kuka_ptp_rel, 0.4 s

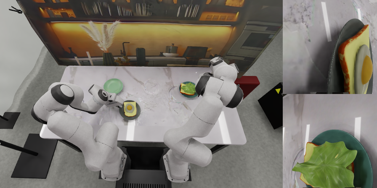R joints -31 39 -1 -96 39 113 -10, 578 -474 123, 11 60 -80, 4 -80 -60, 22. L joints 72 39 -54 -146 -7 146 85, 384 211 53, -16 -65 -75, -19 -72 66, 5. Camera -199 -8 1183, 53 3 -85, 2 -100 -2

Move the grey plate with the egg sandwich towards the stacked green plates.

R: GRIP(22.2)
L: PTP_REL {A1 -4.15, A2 -1.20, A3 2.76, A4 -1.21, A5 1.28, A6 4.96, A7 -1.96}
L: GRIP(0.0)
